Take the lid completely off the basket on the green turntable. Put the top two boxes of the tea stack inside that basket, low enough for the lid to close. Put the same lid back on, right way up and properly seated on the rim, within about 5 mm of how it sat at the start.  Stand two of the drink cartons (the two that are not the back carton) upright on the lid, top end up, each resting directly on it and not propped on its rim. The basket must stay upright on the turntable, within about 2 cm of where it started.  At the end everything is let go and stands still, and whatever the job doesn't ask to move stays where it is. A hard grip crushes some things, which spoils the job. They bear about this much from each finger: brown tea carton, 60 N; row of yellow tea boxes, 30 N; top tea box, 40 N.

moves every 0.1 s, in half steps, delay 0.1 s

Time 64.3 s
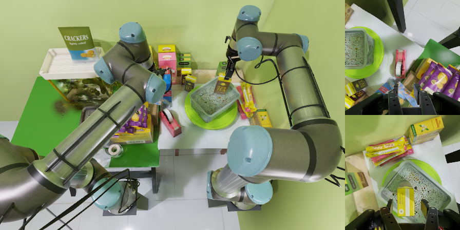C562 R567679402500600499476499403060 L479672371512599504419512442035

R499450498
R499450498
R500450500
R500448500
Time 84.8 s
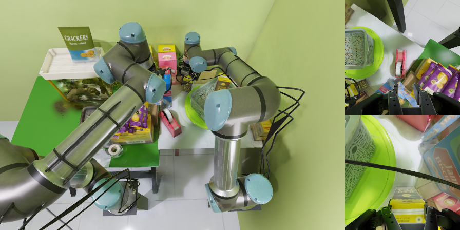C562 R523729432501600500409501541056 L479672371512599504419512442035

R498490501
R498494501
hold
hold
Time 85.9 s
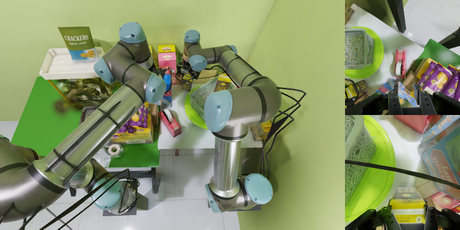C562 R522723432501600500409501541056 L479672371512599504419512442035

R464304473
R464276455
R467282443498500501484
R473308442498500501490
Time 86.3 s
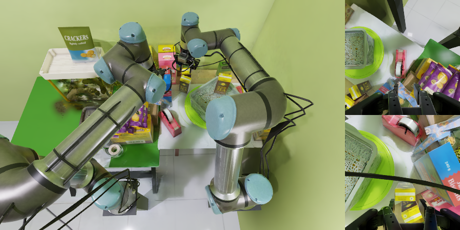C562 R518697428501600500409500541046 L479672371512599504419512442035

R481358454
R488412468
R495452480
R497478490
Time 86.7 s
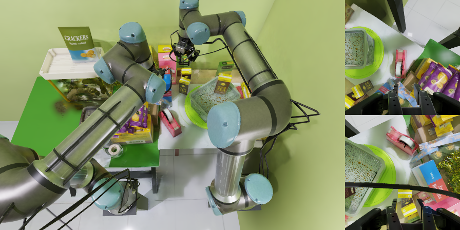C562 R515680423500600500409500540043 L479672371512599504419512442035

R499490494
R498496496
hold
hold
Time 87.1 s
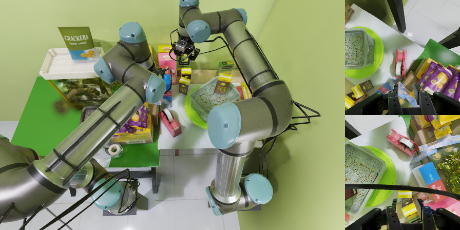C562 R515679422500600500409500540043 L479672371512599504419512442035

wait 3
R504542516
R509634540
R515724557500498500500
R517708552
R519704542
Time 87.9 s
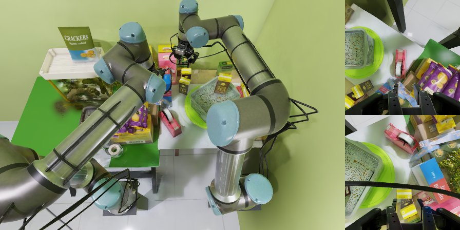C562 R516695427500600500408500540043 L479672371512599504419512442035

R514640524
R512592514
R508554507
R506530504
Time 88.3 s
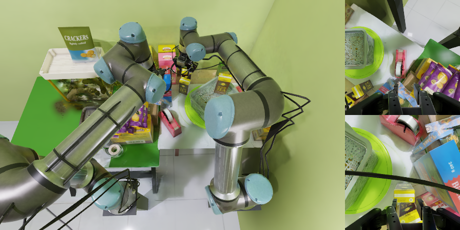C562 R517710430500600500408500540043 L479672371512599504419512442035

R505516502
R503510501
hold
hold
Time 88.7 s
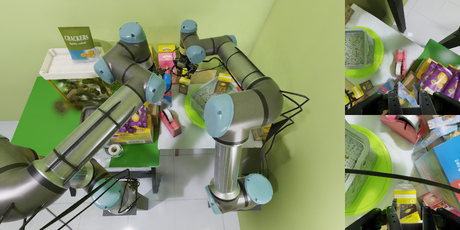C562 R518713430500600500408500540043 L479672371512599504419512442035

hold
R500496500
R500494500
R500494500
R500494500
hold
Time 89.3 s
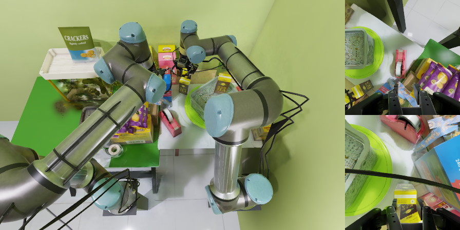C562 R518713430500600499408500540043 L479672371512599504419512442035

hold
hold
hold
hold
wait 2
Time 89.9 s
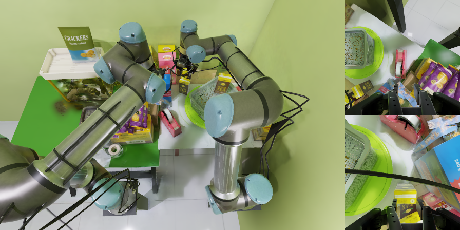C562 R518712430500600500408500540043 L479672371512599504419512442035

hold
R500514500500500500538
R500526500500500500538
R500538500500500500538
R500546500500500500538
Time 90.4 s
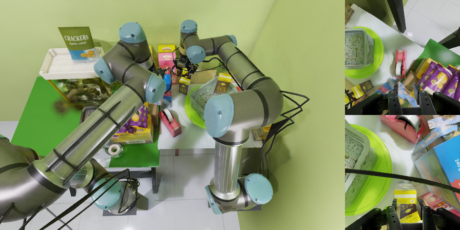C562 R518713430500600500408500540046 L479672371512599504419512442035

R500554500500500500532
R500556500500500500518
R500556500
R502544499
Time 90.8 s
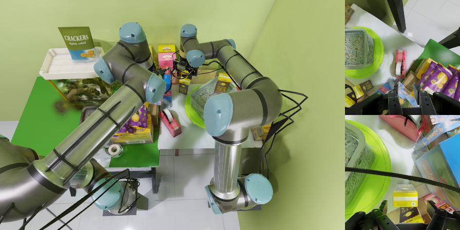C562 R518719430500600500408500540080 L479672371512599504419512442035

R502544499
R502544499
R502548499
R502552499
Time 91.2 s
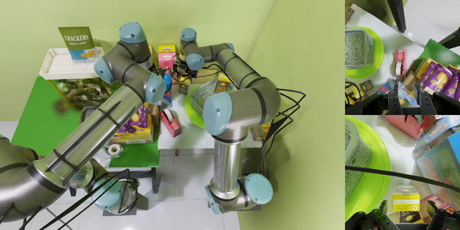C562 R518723430500600501408500540081 L479672371512599504419512442035

R500554500498502501500
R500556500
R500556500
R500544500
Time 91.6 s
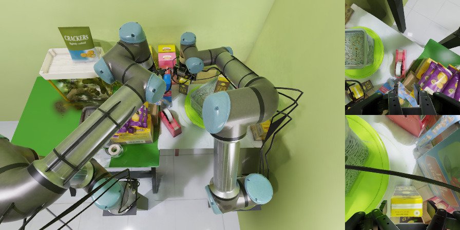C562 R518729430500600500408500540081 L479672371512599504419512442035

R502532499
R502522499
R502514499499500498460
R500512500499500498460
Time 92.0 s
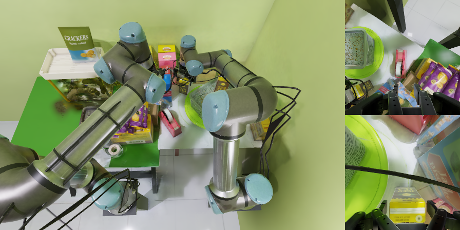C562 R518732430500600500409499540081 L479672371512599504419512442035

R500510500499500498460
R500508500
R499504498500500500463
R499502498500500500477
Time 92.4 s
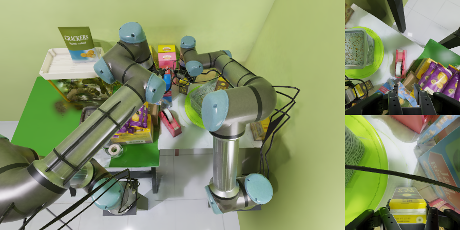C562 R518733431500600500409500541059 L479672371512599504419512442035

R499504498500500500482
R499504498498500501482
R500496496498500501482
R500486496
R500476496
R501468497
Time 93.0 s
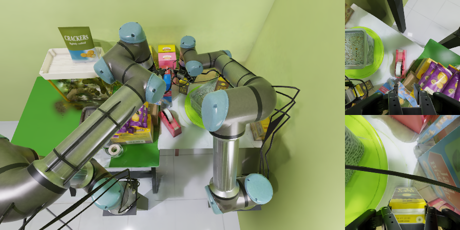C562 R518733430500600500409500541056 L479672371512599504419512442035

R500456500
R499448503
R499444503
R499452503
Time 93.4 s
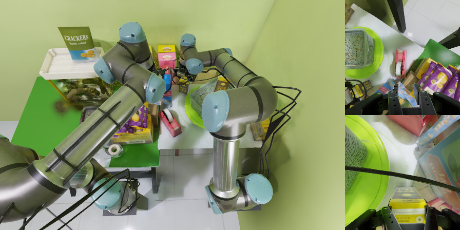C562 R518729430500600499409501541056 L479672371512599504419512442035

R499450503
R500450500
R500446500
R500448500
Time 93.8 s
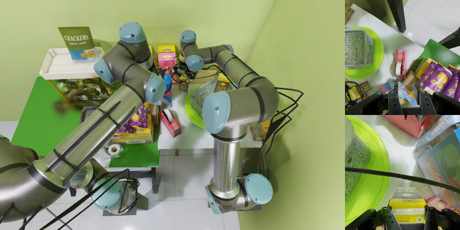C562 R518724430500600499409501541056 L479672371512599504419512442035

R500446500
R499444503
R499442503
R499446503
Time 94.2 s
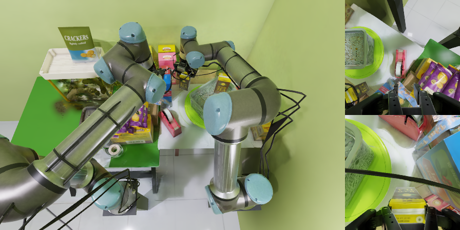C562 R518719430500600499409501541056 L479672371512599504419512442035

R500444500
R500444500
R500442500
R500446500
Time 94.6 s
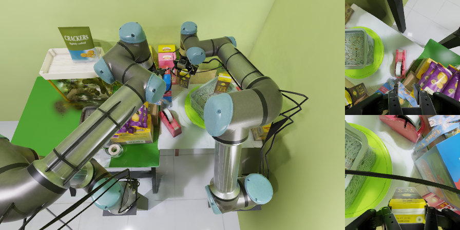C562 R518713430500600499409501541056 L479672371512599504419512442035

R500446500
R500444500
R500444500
R500446500
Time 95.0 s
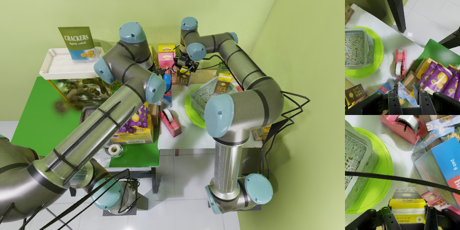C562 R518708430500600499409501541056 L479672371512599504419512442035

R500446500
R500444500
R500442500
R500446500
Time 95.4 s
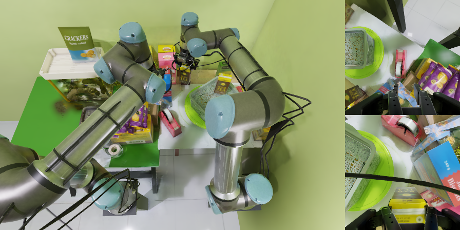C562 R518703430500600499409501541056 L479672371512599504419512442035

R500444500
R500444500
R500442500
R500446500
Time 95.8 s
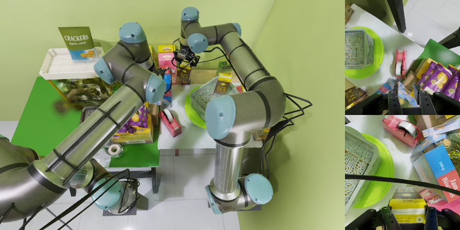C562 R518697430500600499409501541056 L479672371512599504419512442035

R500446500
R500444500
R500442500
R500446500
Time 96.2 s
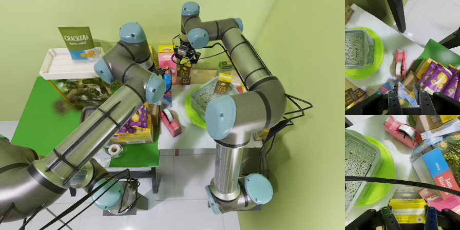C562 R518692430500600499409501541056 L479672371512599504419512442035

R499458498
R499468498
R499478498
R499484498
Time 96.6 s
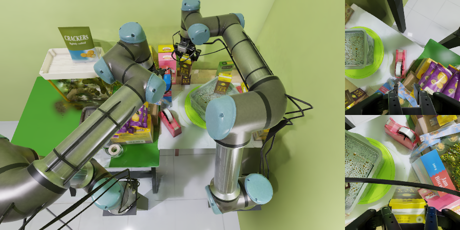C562 R518688430500600499409501541056 L479672371512599504419512442035

R500488500
R500488500
R500490500
R502492499
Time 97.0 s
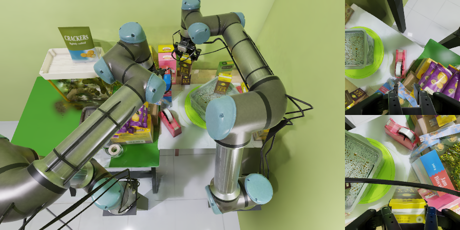C562 R518687430500600499409500541056 L479672371512599504419512442035

R502496499
hold
hold
hold
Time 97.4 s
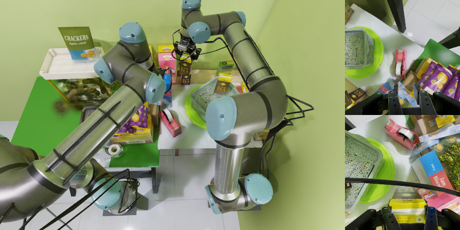C562 R518686430500600500409500541056 L479672371512599504419512442035

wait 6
R506500490
R512500480
R519498470
R522496464
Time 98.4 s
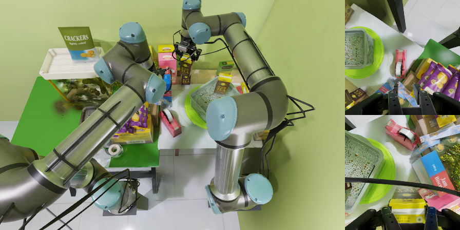C562 R519687429500600500409500541056 L479672371512599504419512442035

R525496461
R526496458
R524496463
R524494463
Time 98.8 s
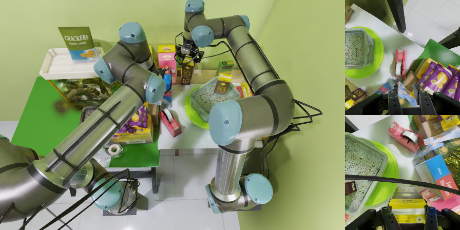C562 R522686424500600500409500541056 L479672371512599504419512442035

R526494462
R525494461
R526496458
R528496457
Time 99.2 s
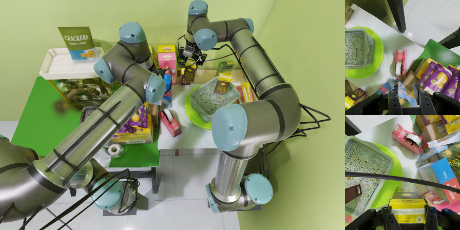C562 R525686420500600500409500541056 L479672371512599504419512442035

R528496457
R524496463
R524496463
R524496463
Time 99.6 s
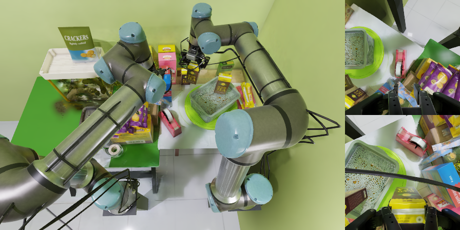C562 R528686415500600500409500541056 L479672371512599504419512442035

R525496461
R527496460
R528496457
R528496457
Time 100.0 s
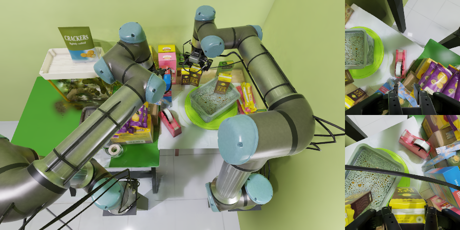C562 R531686410500600500409500541056 L479672371512599504419512442035

R526496462
R526496462
R526496462
R525496461
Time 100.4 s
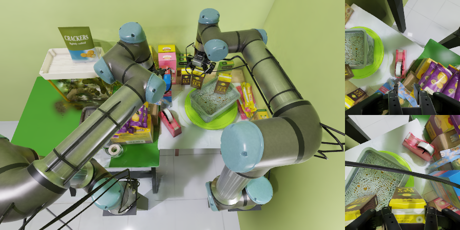C562 R534686406500600500409500541056 L479672371512599504419512442035

R527496460
R526496458
R528496457
R524496463
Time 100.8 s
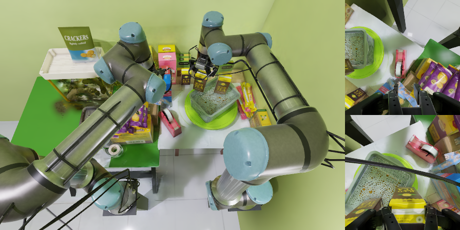C562 R537685401500600500409500541056 L479672371512599504419512442035

R524496463
R524496463
R525496461
R527496460
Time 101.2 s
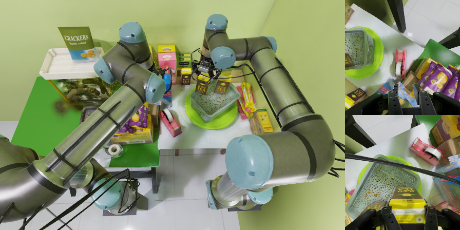C562 R540685396500600500409500541056 L479672371512599504419512442035

R528498457
R528498457
R524498463
R521508467
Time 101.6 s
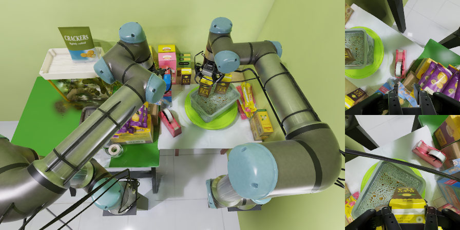C562 R543685391500600500409500541056 L479672371512599504419512442035

R519518470
R516528474
R514528479
R511534486
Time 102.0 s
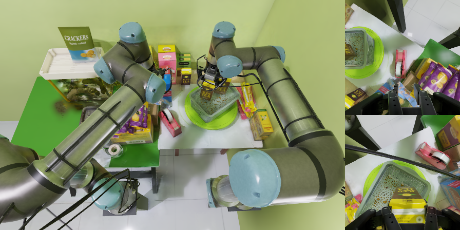C562 R545687388500600500409500541056 L479672371512599504419512442035

R506538490
R504536494
R503526496
R502518499
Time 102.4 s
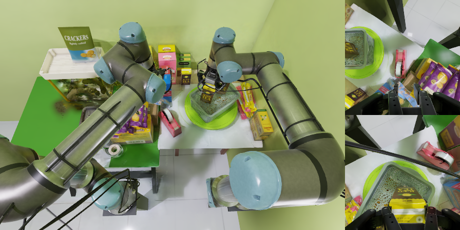C562 R546692387500600500409500541056 L479672371512599504419512442035

R502510499500500500529
R500504500500500500529
R500504500500500500529
R499504498500500500529
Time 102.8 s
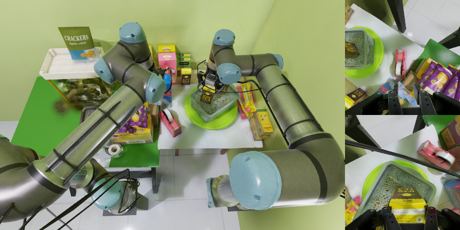C562 R546692387500600500409500541057 L479672371512599504419512442035

R501504497500500500528
R500502500500500500514
R500490500
R500476500
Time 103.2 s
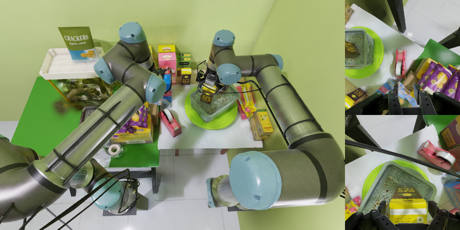C562 R546693387500600500409500541085 L479672371512599504419512442035

R500464500
R500454500
R500450500
R500448500
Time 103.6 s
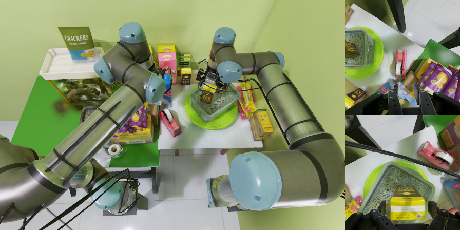C562 R546689387500600500409500541085 L479672371512599504419512442035

R500448500
R500458500
R500458500
R500458500
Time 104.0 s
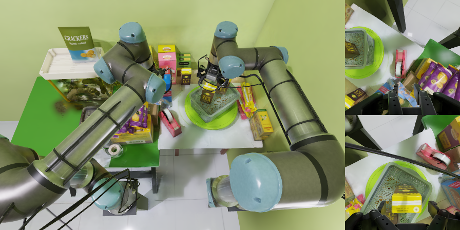C562 R546684387500600500409500541085 L479672371512599504419512442035

R499454498
R499450498
R499448498
R500448500
